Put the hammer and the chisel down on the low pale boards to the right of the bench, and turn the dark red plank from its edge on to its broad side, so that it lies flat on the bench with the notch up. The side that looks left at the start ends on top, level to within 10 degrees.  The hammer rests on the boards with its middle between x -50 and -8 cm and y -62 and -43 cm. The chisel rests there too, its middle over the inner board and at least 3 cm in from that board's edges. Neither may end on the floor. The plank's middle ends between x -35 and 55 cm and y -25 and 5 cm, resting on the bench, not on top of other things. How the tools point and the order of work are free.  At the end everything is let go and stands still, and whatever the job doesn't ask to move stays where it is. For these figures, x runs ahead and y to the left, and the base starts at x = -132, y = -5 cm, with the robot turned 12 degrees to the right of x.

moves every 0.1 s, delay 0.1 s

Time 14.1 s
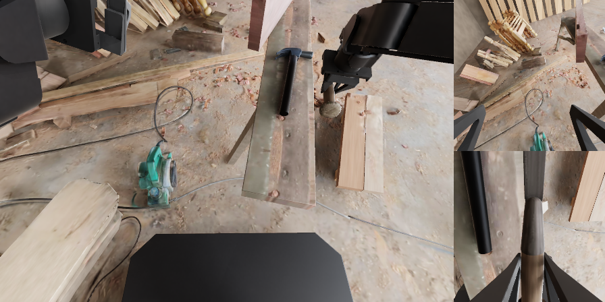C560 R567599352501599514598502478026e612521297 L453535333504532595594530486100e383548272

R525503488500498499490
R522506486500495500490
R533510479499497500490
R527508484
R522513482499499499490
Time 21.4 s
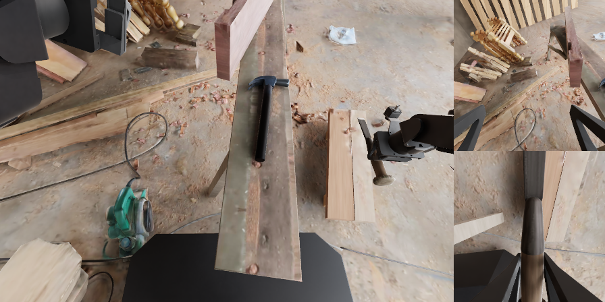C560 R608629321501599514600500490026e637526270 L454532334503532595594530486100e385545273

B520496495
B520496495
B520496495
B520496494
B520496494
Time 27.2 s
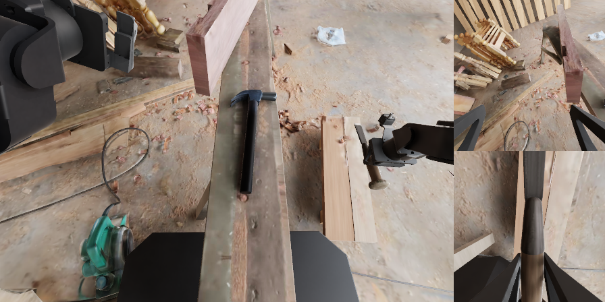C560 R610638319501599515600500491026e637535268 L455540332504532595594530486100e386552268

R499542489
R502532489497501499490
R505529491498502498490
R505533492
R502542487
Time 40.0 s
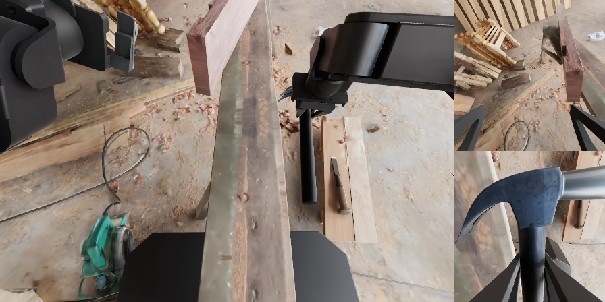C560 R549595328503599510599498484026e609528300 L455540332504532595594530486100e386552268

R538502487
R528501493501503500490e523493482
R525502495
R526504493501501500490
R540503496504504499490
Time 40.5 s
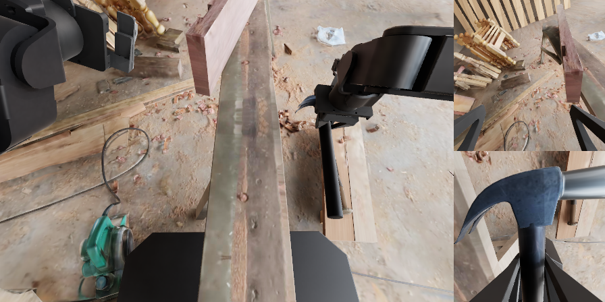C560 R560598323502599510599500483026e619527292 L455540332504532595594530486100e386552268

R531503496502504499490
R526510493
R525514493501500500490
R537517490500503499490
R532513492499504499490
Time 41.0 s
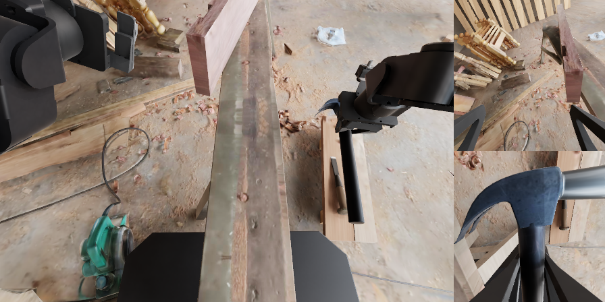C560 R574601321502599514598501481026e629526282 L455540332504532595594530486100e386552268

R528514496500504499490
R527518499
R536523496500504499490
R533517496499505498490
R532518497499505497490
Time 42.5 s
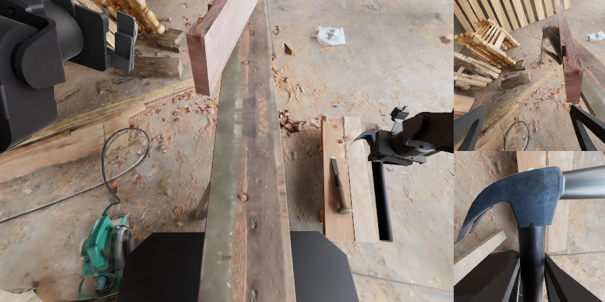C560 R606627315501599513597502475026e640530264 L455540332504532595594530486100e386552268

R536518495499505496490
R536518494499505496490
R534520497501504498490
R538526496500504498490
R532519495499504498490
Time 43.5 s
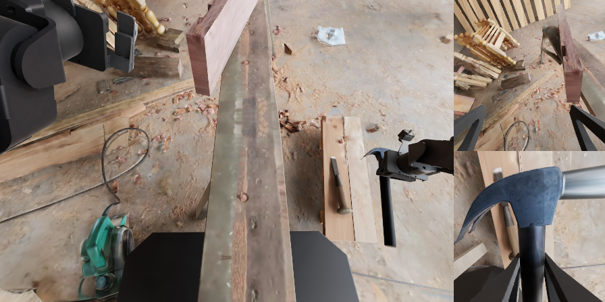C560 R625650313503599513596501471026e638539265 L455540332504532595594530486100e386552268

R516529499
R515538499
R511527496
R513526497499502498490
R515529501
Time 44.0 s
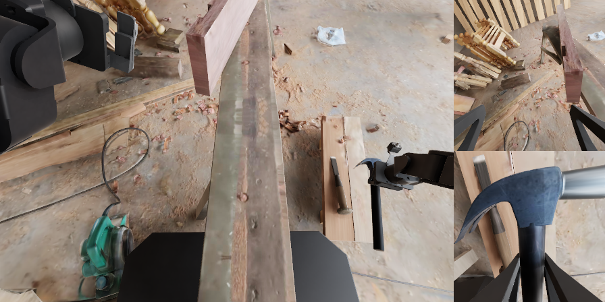C560 R626664312502599513596501471026e632550269 L455540332504532595594530486100e386552268

R518536500500504497490
R513526497500503498490
R512520498500503497490
R515516502501503497490
R516517503501503497490
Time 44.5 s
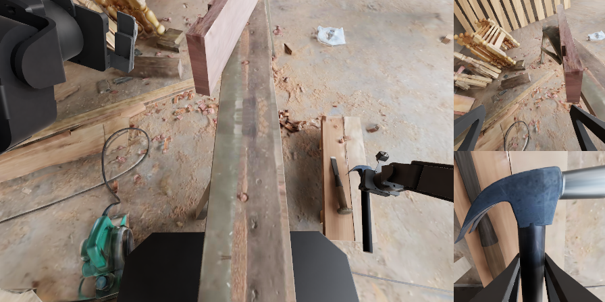C560 R626677312503599512596501470026e625560272 L455540332504532595594530486100e386552268

R513513500500503498490
R513510499500503498490
R513508500
R514507502501503498490
R513506501501503498490
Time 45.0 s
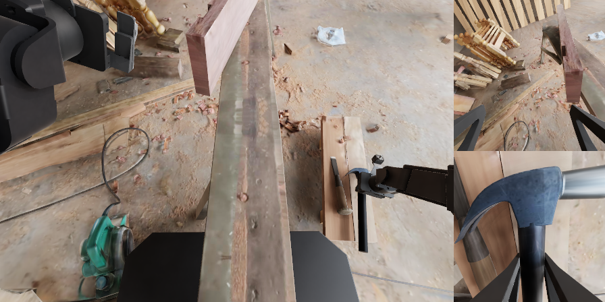C560 R627683312503599512595500470026e620566273 L455540332504532595594530486100e386552268

R512506500
R511507499
R511507500
R511504500
R512500500
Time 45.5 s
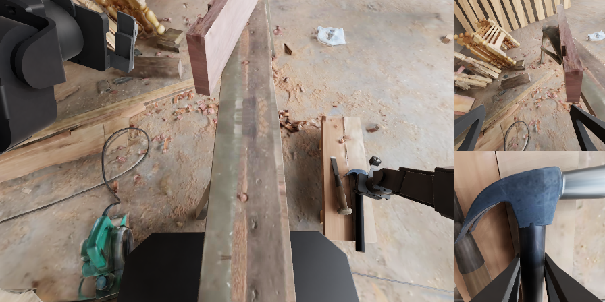C560 R627688312504599512595500470026e616570274 L455540332504532595594530486100e386552268

R513498500
R513498500
R513498500
R512498500
R510498499
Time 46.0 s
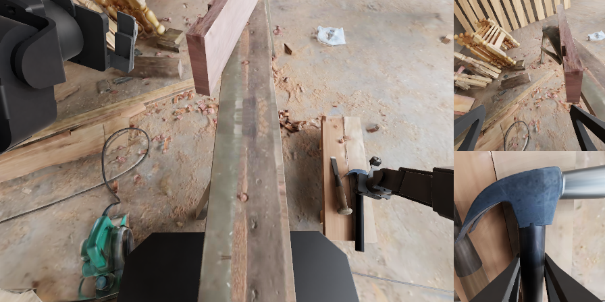C560 R628688312504599513595500469026e615570274 L455540332504532595594530486100e386552268

R507499499
R506499499
R506499499
R504500499
R502500499
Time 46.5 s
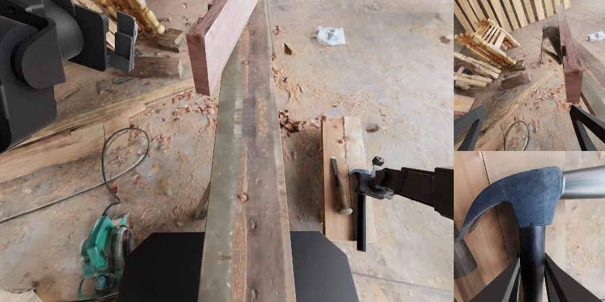C560 R630687312505599513595499468026e616570274 L455540332504532595594530486100e386552268

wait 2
R498501500
R498501501
R498501500
R498502501
R498503501
R498504500
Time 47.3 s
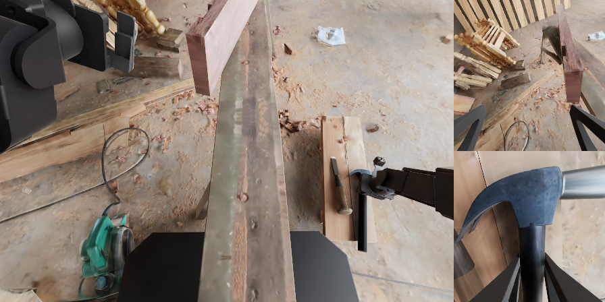C560 R630687312505599513595499468026e616570274 L455540332504532595594530486100e386552268

R499505500
R497504500500499501540
R497503501500500500540
R498502501500500500534
R496503500499499500513
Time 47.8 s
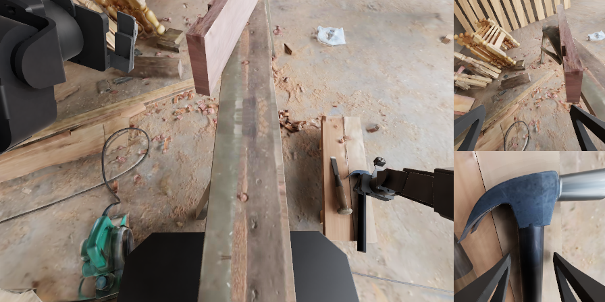C560 R631688312505599513595500468052e615571274 L455540332504532595594530486100e386552268

R497503500
R497503500
R495503500
R494503500
R496496500 L509511506500502497500
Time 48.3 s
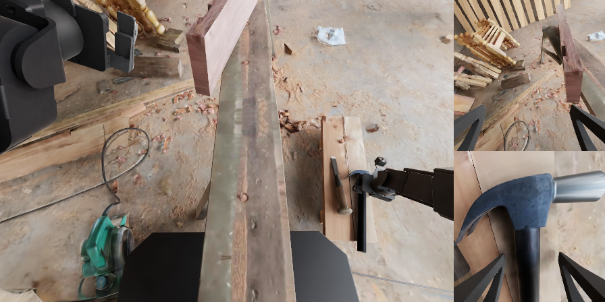C560 R631688312506599513594499467064e615570274 L455540332504532595594530486100e386553268

R499490500 L517521513500503493500
R499486502 L519531514497503493500e512518505
R505482503 L518533514497503493500e512518503
R504480501 L518531515498504493500
R501482500 L518532514497503494500
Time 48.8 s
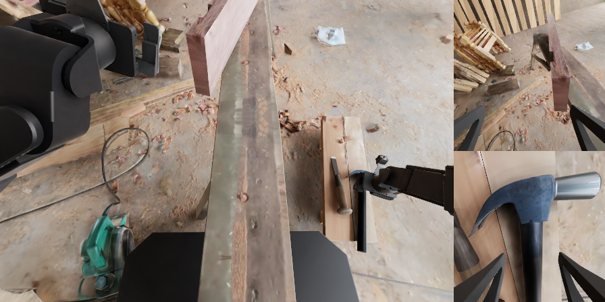C560 R631683312505599513594499467064e620566273 L464548338514528595596520480100e391559270

R500475498 L517530515498503494500
R499467495 L519531515498504493500
R498465496 L515531514497502494500
R497465496 L515529516498502494500
R493468494 L514524518499502494500
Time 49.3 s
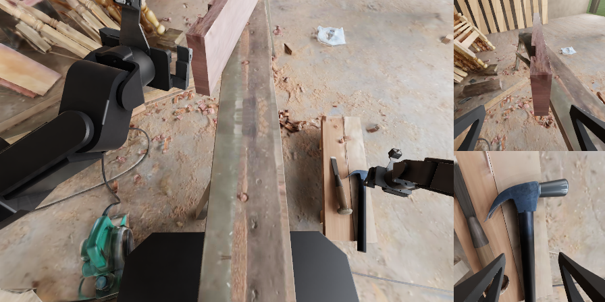C560 R632670311506599513594499466064e630554269 L474560344525527593596508472100e397569270

R494469494 L512526517498502494500
R497480496 L505517511499500497500
R498484496 L500512511
R499485495 L502507512
R500482496 L503507513
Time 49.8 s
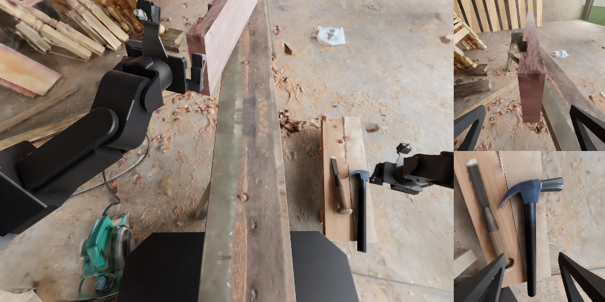C560 R630660310505599513594500467064e636546265 L479568349529526592595501469100e402573270

R504485496 L502504512499500499500
R501488497 L501502511
R501490497 L500500510
R501490498 L500500509
R503490497 L501500509
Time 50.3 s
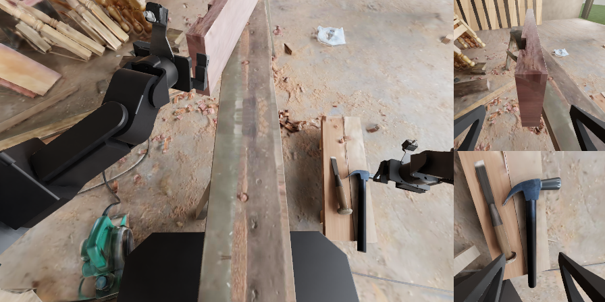C560 R629654309504599513594500467064e638541263 L480571354530527592595500469100e404574272

R503490497 L501500509
R503492498 L500500507
R503495498 L500499505
R503498498 L499499503
R503498498 L499499503
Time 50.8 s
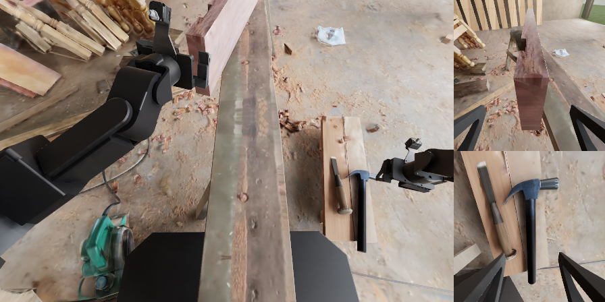C560 R629651308504599513595500467064e639539262 L481571356529527592595501469100e405575273

R503498498 L499499503
R503498498 L499499503
R503499499 L499498502
hold
hold
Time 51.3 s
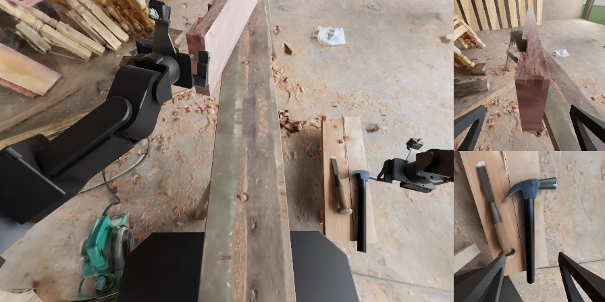C560 R630651308505599513595500468064e640539261 L481571356529527592595500469100e406574273

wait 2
L504503510
L508506519
L509508525
L508511525
L506511523
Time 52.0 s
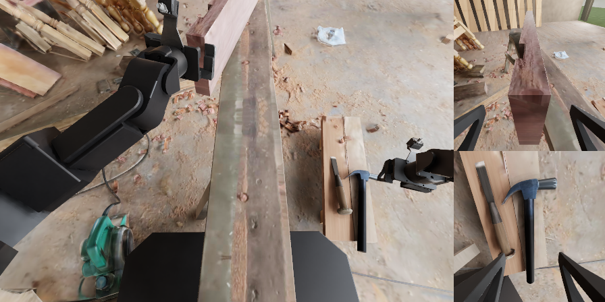C560 R630651308505599513595500468064e640539261 L484572363530526592595500469100e409575277

L506511519
L504509515
L503507508
L502506507
L504506507
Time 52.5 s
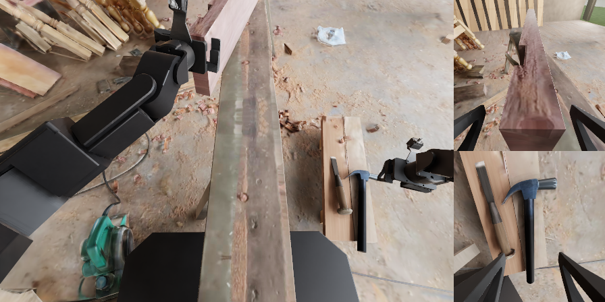C560 R630651308505599513595500468064e640539261 L486574371529526592595500470100e414574281

L505506507
L504506506
L504506506
L504506506
L504506504
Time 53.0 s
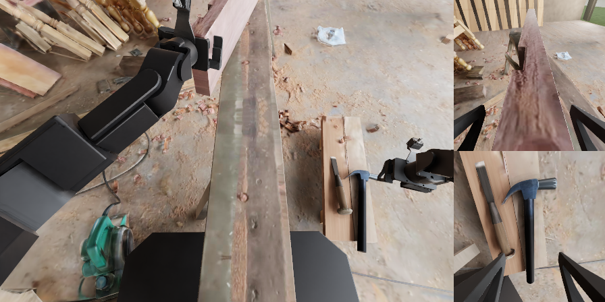C560 R630651308505599513595500468064e640539261 L487575375529526592595500470100e416574283

L503505502500500501460
L502504500500500501460
L502504499500501501460
L502503499500501501460
L500504499500500501460
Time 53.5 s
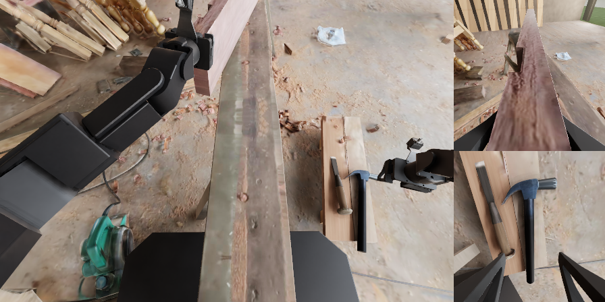C560 R630651308505599513595500468064e640539261 L488575376529526592595500470047e417574283

L499503499500500501460
L499504499500500501460
L499503499500500501460
L499504499
L500504499
L500503499
L500502499
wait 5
L501496501499500500490
L502492503498500500490
L502484505497500501490
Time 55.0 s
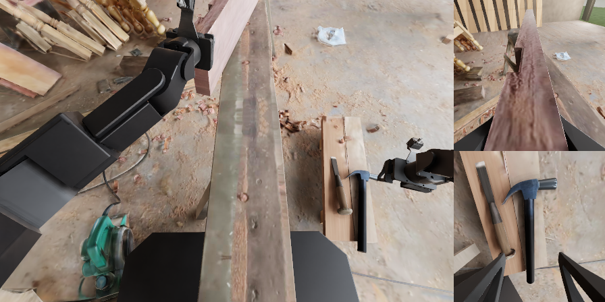C560 R630651308505599513595500468064e640539261 L489575376530526592595500469045e417574284

L501475506497500501490
L499472507500501501490
L497470507504501502490
L495471506506502504490
L492471506508504506490
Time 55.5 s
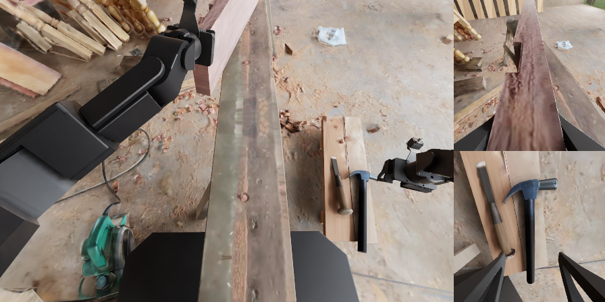C560 R630651308505599513595500468064e640539261 L489576376528537589595501469045e417571287

L490471507510505508490
L489471509510505509490
L491472510511505510490
L492473511512505512490
L493474509512506512490
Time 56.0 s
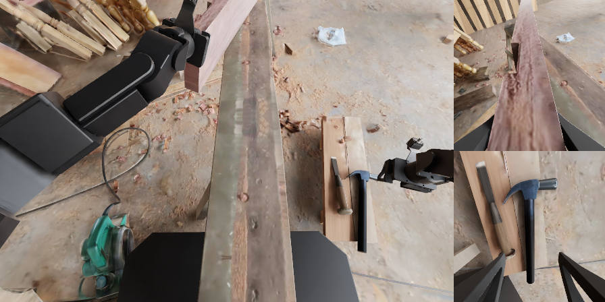C560 R630651308505599513595500468064e640539261 L486575377530536588590521461046e411565287

L492475508511506512490
L492476507511505512490
L493477506512505511490
L493478507512506510490
L492479509512506511490
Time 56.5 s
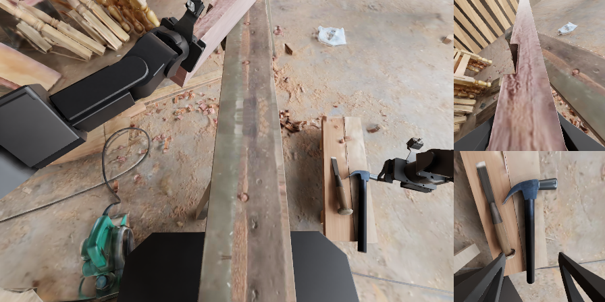C560 R630651308505599513595500468064e640539261 L482577378531533589577547456046e407559288

L492480511512505511490
L493480510512505510490
L491481509512505510490
L490480508512505510490
L491481509512505509490
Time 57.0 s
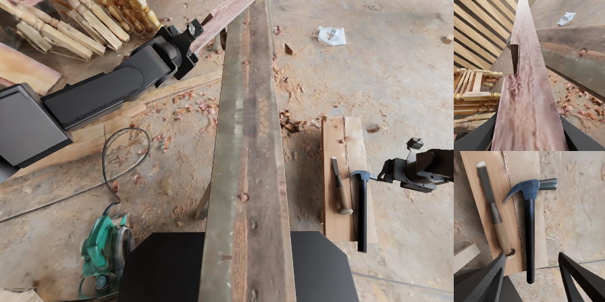C560 R630651308505599513595500468064e640539261 L478582379533529590558569457046e403555287

L492481510512506509490
L492482511512506509490
L494482512512506509490
L496485512513506509490
L496486510513506509490
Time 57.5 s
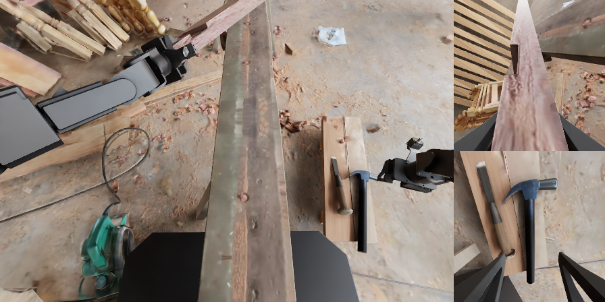C560 R630651308505599513595500468064e640539261 L470587382535523591538585464046e401552287

L499487507512506509490
L503488507512505508490
L508491505512505508490
L512494504512504508490
L517501502512504507490
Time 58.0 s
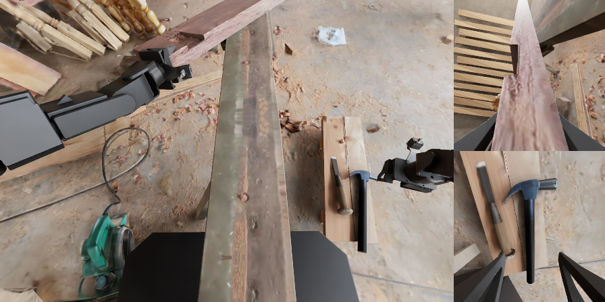C560 R630651308505599513595500468064e640539261 L466593383537516592515596477046e402553287

L520506502512503506490
L520507502510503503490
L519503502508503501490
L517498502507503501490
L517496502506503499490
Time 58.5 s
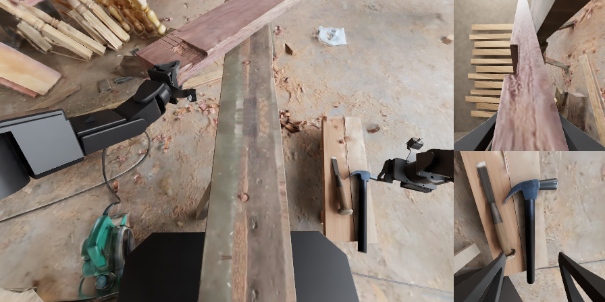C560 R630651308505599513595500468064e640539261 L467603382536508593502600491047e407559288

L517495502505503498490
L517494504504503498490
L517496503503503498490
L517498501503502499490
L516500499503502499490
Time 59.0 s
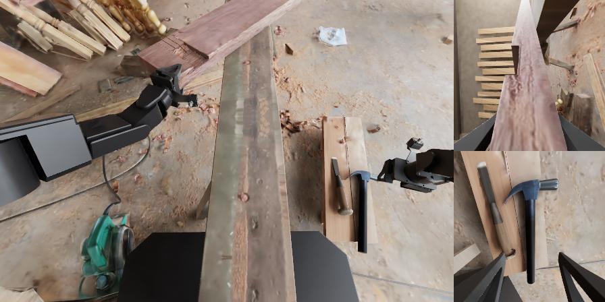C560 R627649310505599513595500469064e637537264 L463603382536503593499600497046e407560287

L514502497503502499490
L514502497502502499490
L514501497501503499490
L514501496500503499490
L514501496
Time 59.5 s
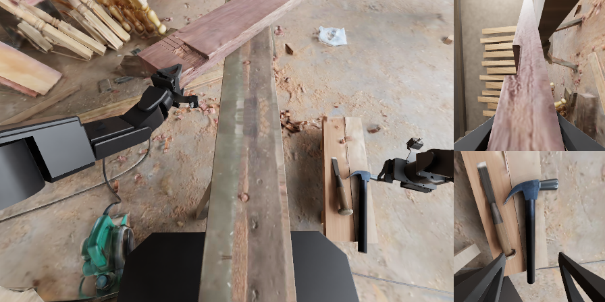C560 R627649310505599513595500469064e637537264 L463603382536500593499600500046e408561287

L513501495
L500500500500500500490
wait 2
L502500499
L502500499
L502500499
L503499499
L502500499
L502500499
L502500499
L503500499
L503500499
L503500499500501500535
L502500499500500500535
L502499500500500499531
L501498500500500499511
hold
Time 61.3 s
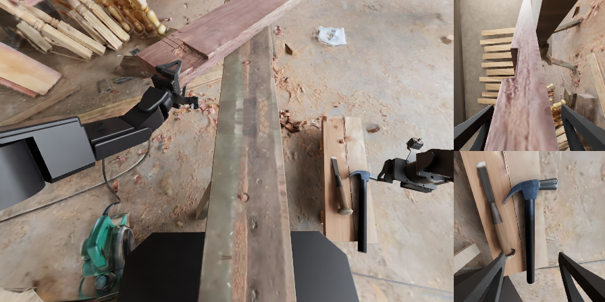C560 R630651308505599513595500468064e640539261 L468606382538501593498600500079e411563288

L500498501
L502498500
L495499486
L490499472
L489502473
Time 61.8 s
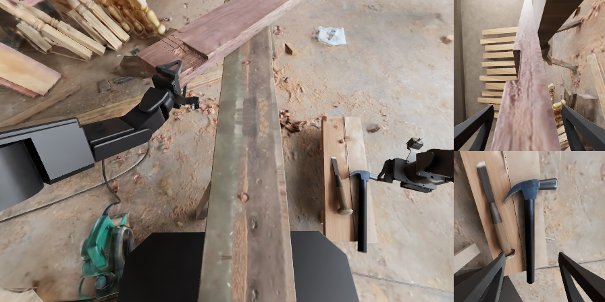C560 R630651308505599513595500468064e640539261 L468605379537500593499600500079e410563287

L487503475
L492501474
L493502472
L494504482
L496502486
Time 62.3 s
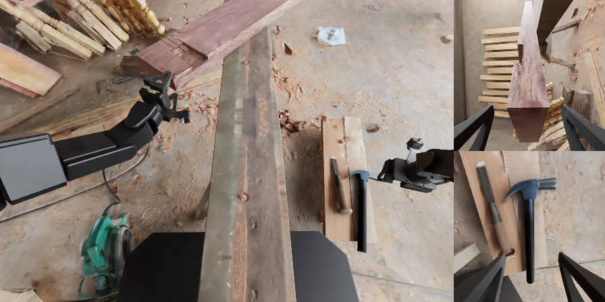C560 R630651308505599513595500468064e640539261 L462605368537500593499600500079e401562280

L497500487
L495503485
L494504487
L496503489
L496502490
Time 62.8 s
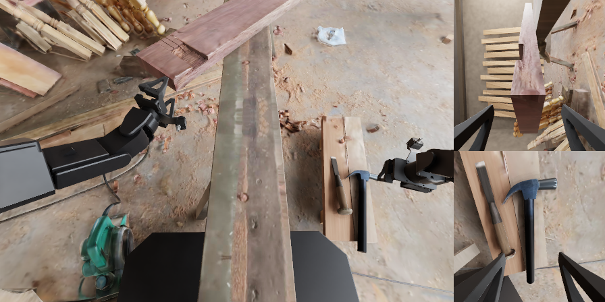C560 R630651308505599513595500468064e640539261 L461605363537500593500600500079e397561277

L496503490
L496504490
L496503492
L497502494
L498502496
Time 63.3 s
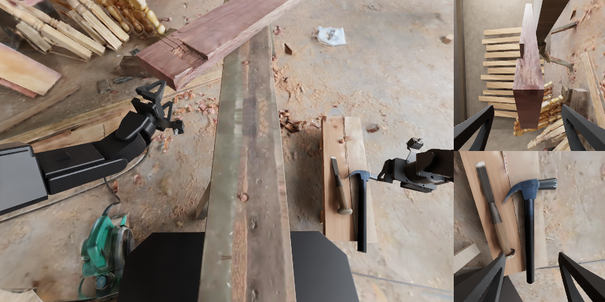C560 R630651308505599513595500468064e640539261 L460605360538500593500600500079e396561275

L499503497
L499503497
L499504497
L498502499
L499501500
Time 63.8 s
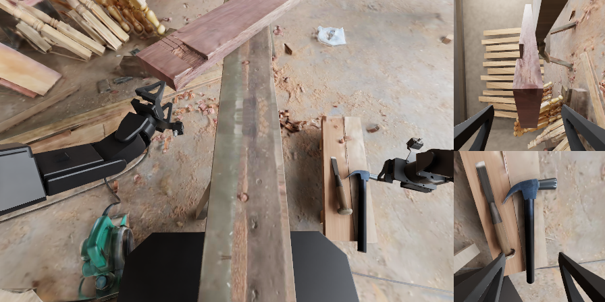C560 R630651308505599513595500468064e640539261 L459605359538500593499600500079e395561275

L499501500
hold
hold
hold
hold
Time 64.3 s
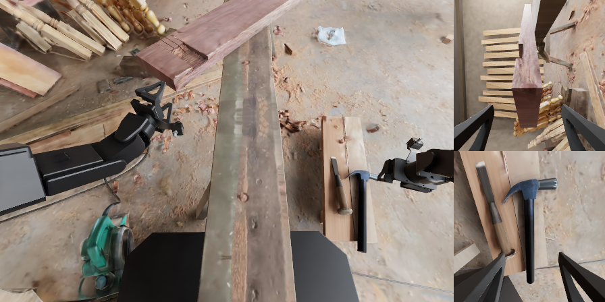C560 R630651308505599513595500468064e640539261 L459605359538500593499600500079e395560275

hold
hold
hold
hold
hold
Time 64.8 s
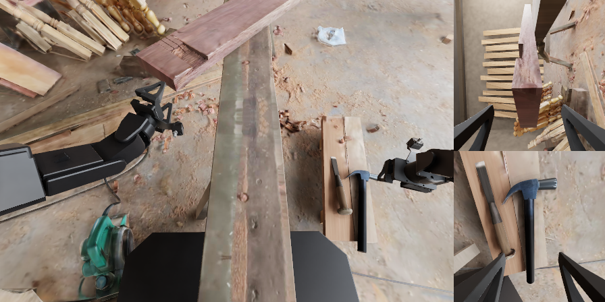C560 R630651308505599513595500468064e640539261 L459605359538500593499600500079e395560275

hold
hold
hold
